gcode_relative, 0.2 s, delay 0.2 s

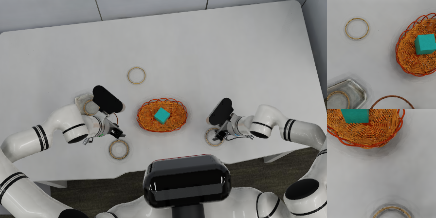R 289 -185 23, 19 20 -96, 72 -70 0, 17. L 309 171 162, 19 -20 -96, -71 -71 1, 3. Camera 17 49 1366, 27 -3 -96, -12 -99 0

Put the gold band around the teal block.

T1 G91 G1 X0.2 Y-0.2 Z-2.4 A0.0 B0.0 C0.0 S16.5
T2 G91 G1 X0.0 Y0.0 Z0.0 A0.0 B0.0 C0.0 S0.0
